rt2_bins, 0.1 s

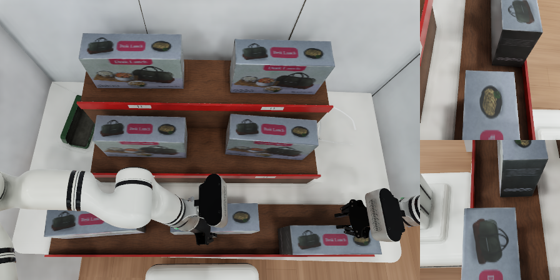R 229 -351 186, -2 34 -94, 100 0 -2, 23. L 209 -14 198, -11 -40 -91, -99 0 12, 24. Camera 161 13 955, 35 -3 -94, 0 -100 3

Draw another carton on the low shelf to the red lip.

0 130 140 127 129 130 127 154 131 137 128 129 127 128 154
